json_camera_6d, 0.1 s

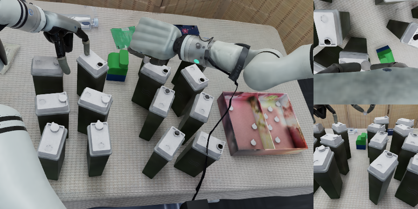R -25 -118 773, -23 42 88, -91 -41 -4, 15, tips -11 100 114, -29 113 142, -31 81 89, -41 86 70, -56 84 59. L -205 -110 762, 32 83 47, 25 -55 80, 94, tips -11 71 140, -2 152 148, 13 80 96, 28 85 79, 41 88 64. Camera 853, 25 -49 -83
{"right": {"position": [-0.025, -0.118, 0.773], "rotation": [-0.344, 0.810, -0.475, -0.911, -0.411, -0.039], "gripper": 0.015, "thumb": [-0.011, 0.100, 0.114], "index": [-0.029, 0.113, 0.142], "middle": [-0.031, 0.081, 0.089], "ring": [-0.041, 0.086, 0.070], "little": [-0.056, 0.084, 0.059]}, "left": {"position": [-0.205, -0.110, 0.762], "rotation": [-0.916, 0.137, 0.377, 0.248, -0.547, 0.800], "gripper": 0.094, "thumb": [-0.011, 0.071, 0.140], "index": [-0.002, 0.152, 0.148], "middle": [0.013, 0.080, 0.096], "ring": [0.028, 0.085, 0.079], "little": [0.041, 0.088, 0.064]}}

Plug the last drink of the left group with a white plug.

{"right": {"position": [-0.093, -0.124, 0.766], "rotation": [-0.264, 0.843, -0.469, -0.938, -0.338, -0.081], "gripper": 0.000, "thumb": [-0.012, 0.099, 0.115], "index": [-0.029, 0.113, 0.142], "middle": [-0.031, 0.081, 0.089], "ring": [-0.041, 0.086, 0.070], "little": [-0.056, 0.084, 0.059]}, "left": {"position": [-0.208, -0.107, 0.763], "rotation": [-0.920, 0.134, 0.369, 0.244, -0.540, 0.805], "gripper": 0.094, "thumb": [-0.011, 0.071, 0.140], "index": [-0.002, 0.152, 0.148], "middle": [0.013, 0.080, 0.096], "ring": [0.028, 0.085, 0.079], "little": [0.041, 0.088, 0.063]}}
